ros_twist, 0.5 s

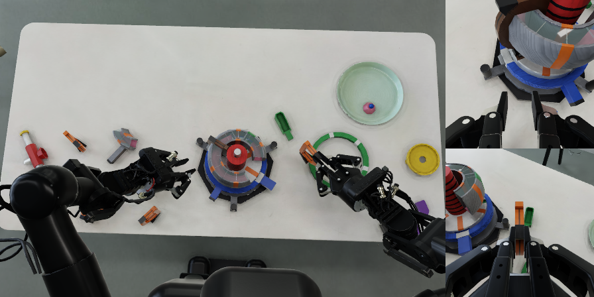R 383 -195 169, 65 56 -52, 65 -76 -1, 13. L 353 131 120, 36 -57 -74, -80 -59 7, 30. Camera 140 29 1358, 21 1 -98, 5 -100 0

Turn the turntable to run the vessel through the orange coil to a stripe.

right_twist: {linear: {x: -0.074, y: 0.082, z: 0.034}, angular: {x: 0.02, y: 0.00, z: 0.32}}
right_gripper: {position: 0.000}
left_twist: {linear: {x: 0.108, y: 0.004, z: -0.056}, angular: {x: 0.06, y: -0.07, z: -0.18}}
left_gripper: {position: 0.031}
